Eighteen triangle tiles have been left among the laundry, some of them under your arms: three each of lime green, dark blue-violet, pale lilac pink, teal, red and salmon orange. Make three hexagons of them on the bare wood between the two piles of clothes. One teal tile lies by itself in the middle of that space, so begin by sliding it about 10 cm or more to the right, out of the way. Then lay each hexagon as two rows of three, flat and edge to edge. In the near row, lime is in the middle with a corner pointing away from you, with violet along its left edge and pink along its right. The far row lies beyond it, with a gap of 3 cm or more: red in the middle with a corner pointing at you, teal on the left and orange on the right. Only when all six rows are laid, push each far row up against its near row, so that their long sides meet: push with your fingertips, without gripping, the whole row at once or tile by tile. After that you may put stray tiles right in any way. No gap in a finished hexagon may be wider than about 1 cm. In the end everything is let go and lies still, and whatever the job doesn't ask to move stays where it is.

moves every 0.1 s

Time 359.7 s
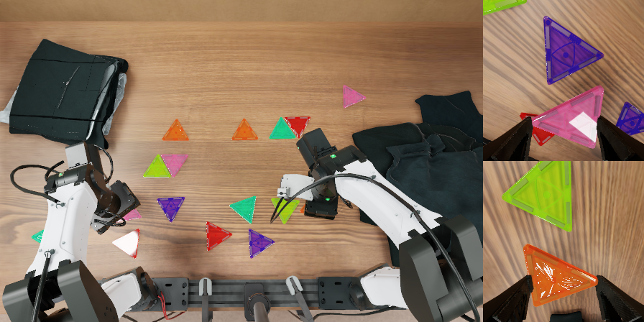C571 R545715300502600496515504599062 L429713291501600498577500563062

R502492541504495502500 L533500518501513500500
R503492541504495502500 L534499519501513500500
R503492540503496501500 L533497521501513500500
R503492541503496501500 L533494526503513500500
R504492541503496501500 L534492530504514500500
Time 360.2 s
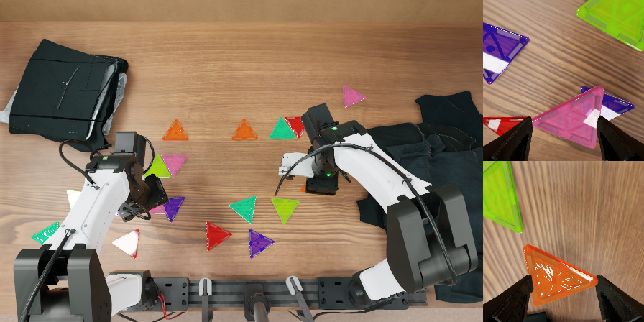C571 R546715314501600498510502599062 L444715297500600496590502544062

R505493538503497501500 L533492528504513500500
R506493537502496501500 L534492528504514500500
R506493537501496501500 L535493528503514499500
R506493537501497501500 L535493528503514499500
R506493537502497501500 L536493528503515499500
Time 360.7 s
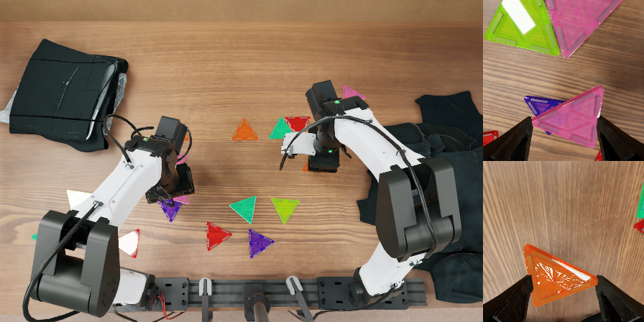C571 R548714327501600498507502600062 L459715305499600496597502523062

R506493537502497501500 L537492528503516499500
R507493536502497501500 L536492527503516499500
R507494537501497501500 L536493527503517499500
R508494537501496500500 L537493526503518499500
R507494537501497501500 L536493524502519499500
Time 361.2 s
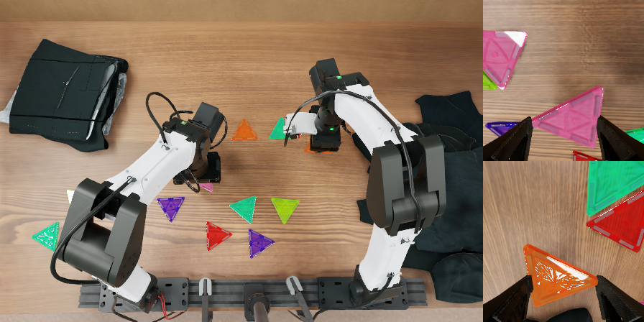C571 R549714340501600498503502600062 L474715314499600498600501503062

R507496534502497501500 L536493524501519499500
R508498534502497501500 L538493525501520499500
R508500531501497500500 L537494525502519499500
R507504525501497500500 L534493522502519498500
R506507519 L528493519501517499500
